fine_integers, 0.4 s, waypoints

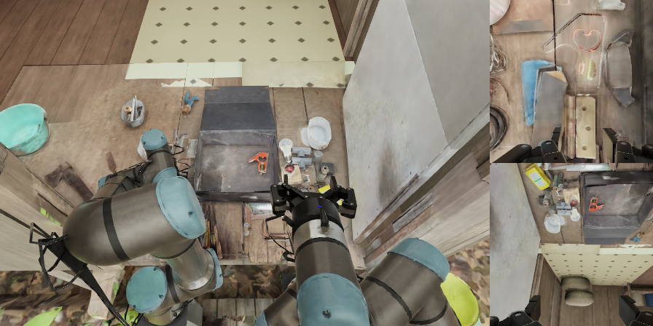R 146 -164 566, 86 -10 -50, 9 100 -5, 87. L 412 251 47, 0 0 -100, -4 -100 0, 50. Camera -145 -39 1086, 54 1 -84, 0 -100 -1
14601,-16383,56611,609,20929,-1023,8732,41181,25133,4717,-31393,590,61,4998

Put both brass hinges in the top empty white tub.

14602,-16383,56611,609,20929,-1023,8734,40944,25138,1937,-31391,691,62,4959
